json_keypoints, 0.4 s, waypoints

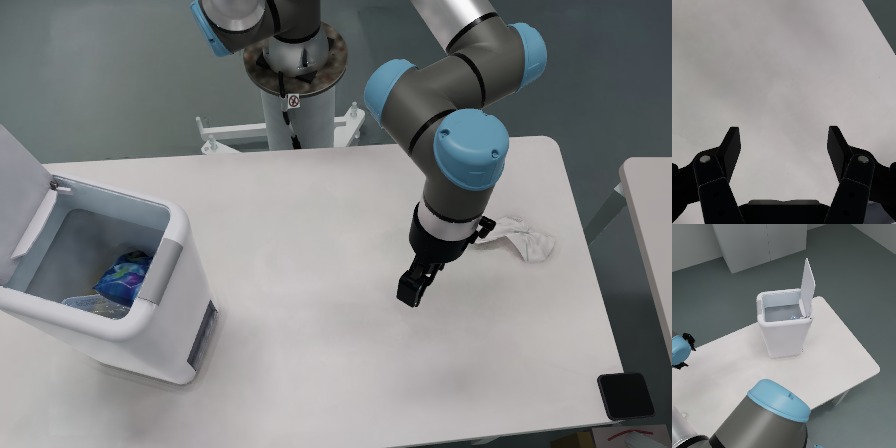R 510 459 205, 11 6 -99, 97 -21 10, 71. Camera 852 448 994, -43 -17 -89, -40 92 2
{"arm": {"points": [496.2, 452.3, 324.3, 465.9, 468.7, 200.7, 554.1, 449.3, 209.8]}}

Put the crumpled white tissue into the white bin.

{"arm": {"points": [356.3, 558.1, 238.5, 315.0, 569.0, 117.5, 404.9, 554.5, 119.8]}}
